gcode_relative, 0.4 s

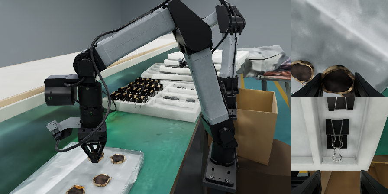R 178 -424 118, -13 -3 -99, 1 -100 2, 49. L 318 398 76, 1 1 -100, 53 -85 -1, 41. Camera 1 836 411, 34 -88 -32, -93 -36 -1

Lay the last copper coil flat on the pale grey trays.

T1 G91 G1 X0.0 Y0.0 Z0.0 A0.0 B0.0 C0.0 S48.7
T2 G91 G1 X-3.6 Y-1.0 Z-18.1 A-0.3 B0.7 C0.0 S35.9
